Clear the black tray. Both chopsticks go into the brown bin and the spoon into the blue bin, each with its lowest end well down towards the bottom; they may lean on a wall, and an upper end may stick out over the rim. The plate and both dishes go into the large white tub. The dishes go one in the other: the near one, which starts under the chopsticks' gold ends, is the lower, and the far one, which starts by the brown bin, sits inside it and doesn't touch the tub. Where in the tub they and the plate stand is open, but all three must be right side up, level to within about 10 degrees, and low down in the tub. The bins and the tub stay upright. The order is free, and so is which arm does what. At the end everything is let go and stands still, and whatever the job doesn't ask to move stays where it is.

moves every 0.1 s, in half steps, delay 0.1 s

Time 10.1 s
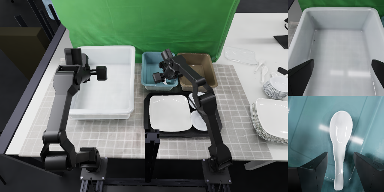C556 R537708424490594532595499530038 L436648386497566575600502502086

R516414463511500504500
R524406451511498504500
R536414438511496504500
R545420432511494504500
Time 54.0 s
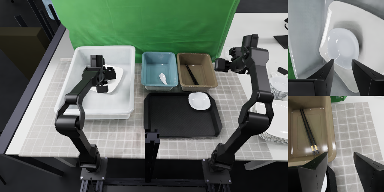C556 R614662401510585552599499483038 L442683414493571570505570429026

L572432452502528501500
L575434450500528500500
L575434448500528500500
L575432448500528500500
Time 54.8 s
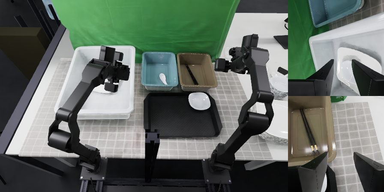C556 R614662401510585552599499483038 L472656395521571568477571433026

L556448461500522500500
L530472478500512500500
L511492493
hold
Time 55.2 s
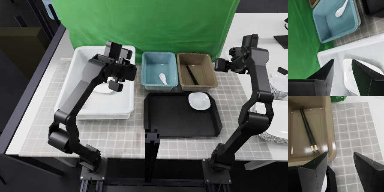C556 R614662401510585552599499483038 L481647389529571565469571436026

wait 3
L513506506
L549520518498504499500
L600542528498510499500
L650566529496516501500
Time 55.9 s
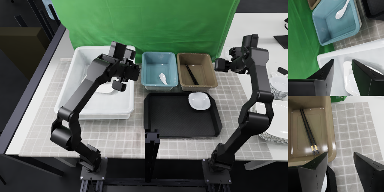C556 R614662401510585552599499483038 L488651391530571563468570436026

L692590517496518501500
L719608490496520499500
L732626458498520499500
L722634428497520501500
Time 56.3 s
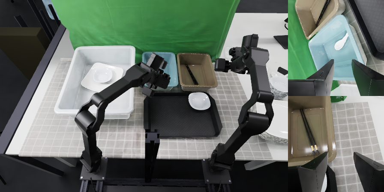C556 R614662401510585552599499483038 L527671392538573557459568439026

L699632408498518499500
L664620399498516499500
L621596410500512500500
L569558442500508500500
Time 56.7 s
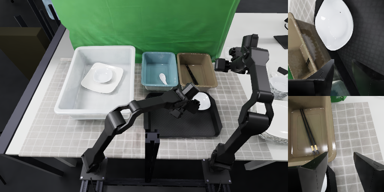C556 R614662401510585552599499483038 L564697373544574551451567444026

L526522477
L504500499
hold
hold
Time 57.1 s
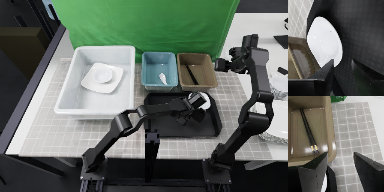C556 R614662401510585552599499483038 L569703368545574550450567445026

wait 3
L513516512
L537552535
L539566542
L520540523
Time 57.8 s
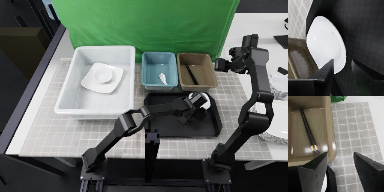C556 R614662401510585552599499483038 L573708372545574550451568445026

L505510506
L503496499
hold
hold
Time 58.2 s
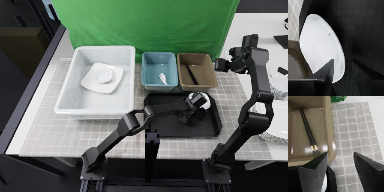C556 R614662401510585552599499483038 L575712374545574550450567445026

hold
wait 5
L500502500502502501474
L500502500502502501474
L500500500500500500488
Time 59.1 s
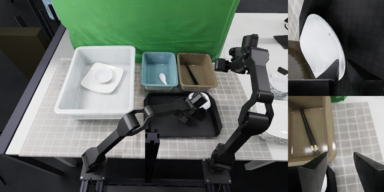C556 R614662401510585552599499483038 L575712374545574550450568446007

hold
hold
hold
hold
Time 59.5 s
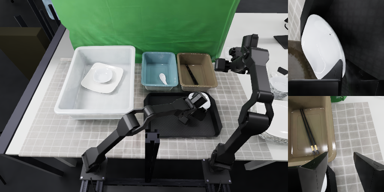C556 R614662401510585552599499483038 L575711374545574550450568446002

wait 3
L493482487
L488466473
L479438462
L472420457
L454408479
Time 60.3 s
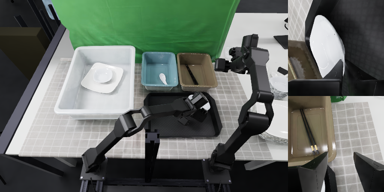C556 R614662401510585552599499483038 L572704369545574550449567446001

L441402500501498498499
L423414518503494499499
L416426521503490499499
L411434524503490499499
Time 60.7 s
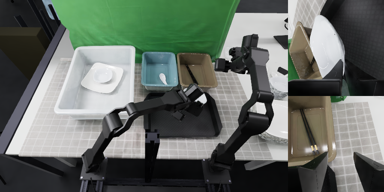C556 R614662401510585552599499483038 L560686369544573551451568445001

L407436527503488499499
L407436529504488499499
L407438527504490499499
L406438525503490499499
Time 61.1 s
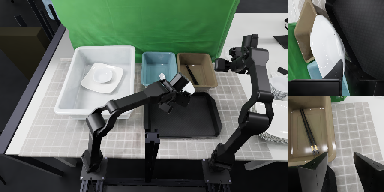C556 R614662401510585552599499483038 L542673374540572556456569442001

L406438525503490497499
L408436525503488497499
L408438525504488499499
L406436527504488499499
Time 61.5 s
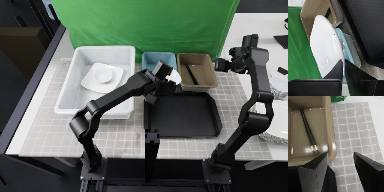C556 R614662401510585552599499483038 L523660380537571561462571441001

L407436527504490499499
L407436527503490499499
L408436525503490497499
L406434525505490497499
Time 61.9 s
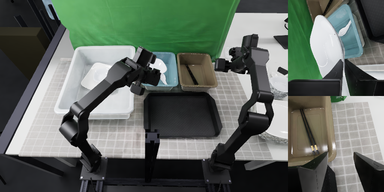C556 R614662401510585552599499483038 L504648386532569565467572439001

L406434525504490499499
L408434525504490499499
L408436525504488499499
L419446523503490499499
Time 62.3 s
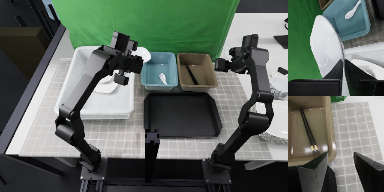C556 R614662401510585552599499483038 L485635391528567569472574439001

L429452519503492499499
L463474511
L489488503
L503498499
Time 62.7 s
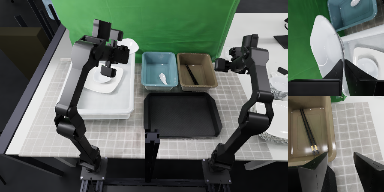C556 R614662401510585552599499483038 L474628395525566570475575438001

hold
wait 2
L497500503
L496512518501496498499
L490528537501494498499
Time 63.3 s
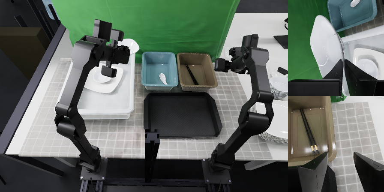C556 R614662401510585552599499483038 L474628395525566571476575438001

L483544553502490501499
L476562568502488501499
L468574576502486501499
L459588577502486501499
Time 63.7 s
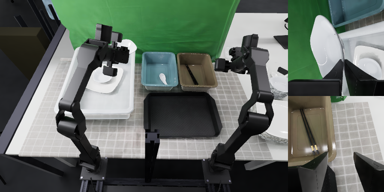C556 R614662401510585552599499483038 L470638406521565573480576438001

L449598574503484499499
L441610565503482499499
L434614557502482501499
L429616545502482501499
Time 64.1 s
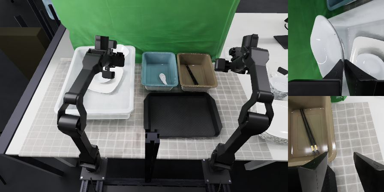C556 R614662401510585552599499483038 L459659419512564576488577437001

L427614531502482501499
L428610517503482499499
L431604505502484501499
L438592497502486501499
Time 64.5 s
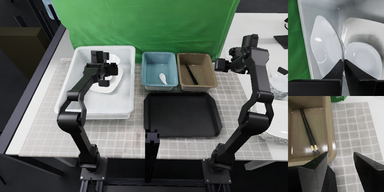C556 R614662401510585552599499483038 L445682424503563577496577437001

L445578489502486501499
L456560486502488501499
L468544488502492501499
L480526491
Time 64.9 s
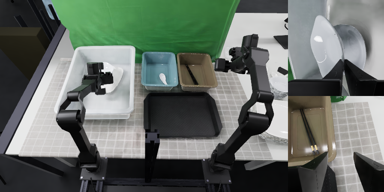C556 R614662401510585552599499483038 L435696421496562578501578438001

L490510497
L498504499
hold
hold
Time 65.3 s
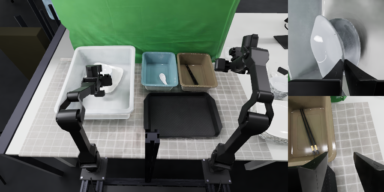C556 R614662401510585552599499483038 L433698420495562578502578438001

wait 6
L500514500
L499544502
L500554500
L501532498
L500506500
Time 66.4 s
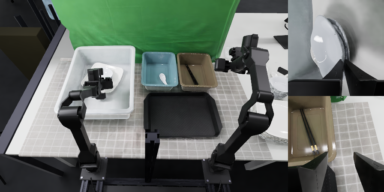C556 R614662401510585552599499483038 L433705420495562578501578438001

hold
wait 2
L500500500500498500514
L500500500500498500511
L500500500500500500509
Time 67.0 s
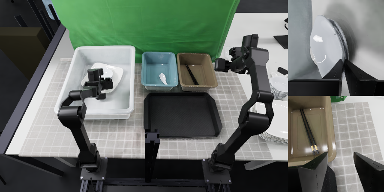C556 R614662401510585552599499483038 L433705420495562579501579438009

hold
hold
hold
hold
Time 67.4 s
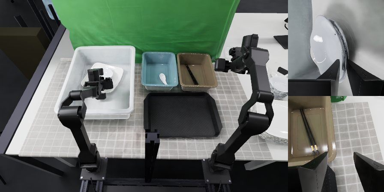C556 R614662401510585552599499483038 L433705420495562578501579438010

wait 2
L500496494
L499492489
L501478471
L501466456
L502436454494500500500
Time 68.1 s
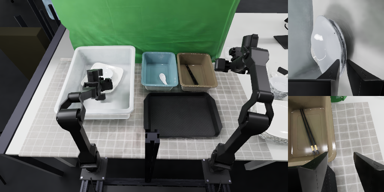C556 R614662401510585552599499483038 L433703416495562578502578438010

L502414461486500498500
L502404475486502498500
L500414485486502498500
L500450494492500499500
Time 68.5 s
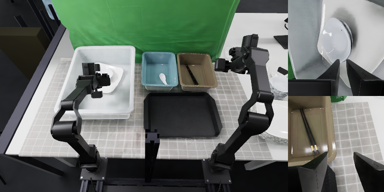C556 R614662401510585552599499483038 L433687410496568573502573432010

L501484496
hold
hold
hold
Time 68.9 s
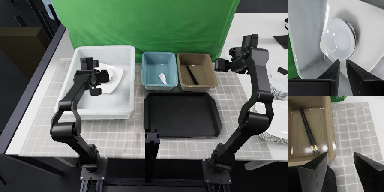C556 R614662401510585552599499483038 L434683409496570571502571430010

L499474485500500500540
L499448470500500500540
L499422458500500500540
L499410451500500500540
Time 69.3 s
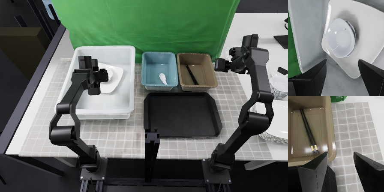C556 R614662401510585552599499483038 L434676406496571571502571430053

L498416453500500500526
L499430458500500500508
L499460477
L500484494
